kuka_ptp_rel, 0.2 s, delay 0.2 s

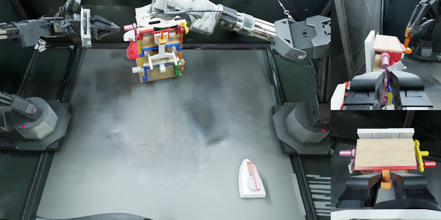R joints -7 24 -40 -39 89 66, 190 28 317, 64 15 -75, 22 -98 0, 11. L joints 67 -21 52 -101 55 118, 230 181 270, 18 -97 -14, -98 -19 5, 0. Camera -428 0 810, 54 2 -84, 2 -100 -1

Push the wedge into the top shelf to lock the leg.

R: PTP_REL {A1 -0.01, A2 -0.32, A3 1.08, A4 -0.02, A5 -0.60, A6 0.46}
R: GRIP(0.0)
